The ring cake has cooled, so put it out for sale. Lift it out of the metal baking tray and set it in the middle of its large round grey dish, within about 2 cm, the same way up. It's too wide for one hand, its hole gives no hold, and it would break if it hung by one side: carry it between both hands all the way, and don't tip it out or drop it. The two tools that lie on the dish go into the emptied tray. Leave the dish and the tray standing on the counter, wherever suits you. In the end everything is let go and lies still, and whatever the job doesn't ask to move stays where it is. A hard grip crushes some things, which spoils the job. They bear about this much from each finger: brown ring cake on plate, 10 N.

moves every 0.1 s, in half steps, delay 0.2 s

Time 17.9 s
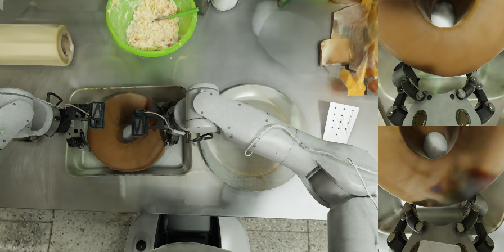C579 R481701289455589499499500600119e577636251 L433701287545589500501500400120e379597229

R487500499 L503500500
R484500499 L504500498
R487498496 L504500498
R493498496 L506500500
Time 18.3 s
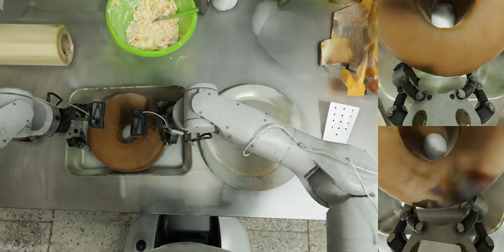C579 R480701289455590500499500600119e576636251 L433701287545589501501500400120e379597229

R493498496 L504500498
R494498495 L504500498
R496498496 L504500498
R496498496
R496498496
R496498496
R497498497
R497498497
R497498497
hold
R499496499 L500496500
R497494500 L500494500
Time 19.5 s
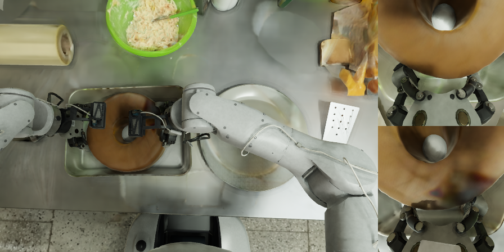C579 R479701289456590500499500600120e576636251 L433701287545589501501500400120e379596229

R497478500 L501478501
R497462500 L503462503
R497436506 L505438507
R498420509 L506422505
R496416513 L508418510
